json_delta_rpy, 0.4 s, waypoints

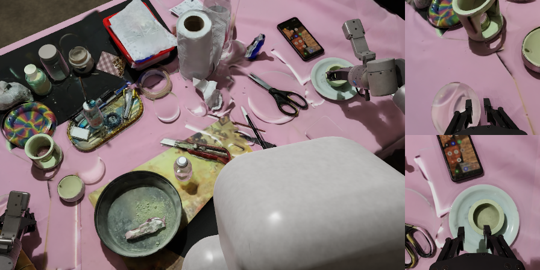R 556 -387 95, 60 -5 -80, 3 -100 8, 30. L 338 532 27, 75 6 -66, -23 -91 -35, 19. Camera 5 113 1034, 41 -8 -91, -19 -98 0

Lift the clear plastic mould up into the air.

{"right": {"position": {"x": -0.7, "y": -0.7, "z": 1.1}, "rotation": {"roll": -0.1, "pitch": 0.1, "yaw": 0.0}, "grip": 0.42}, "left": {"position": {"x": 0.0, "y": 0.7, "z": -0.3}, "rotation": {"roll": 0.2, "pitch": 0.1, "yaw": -0.2}, "grip": 0.02}}
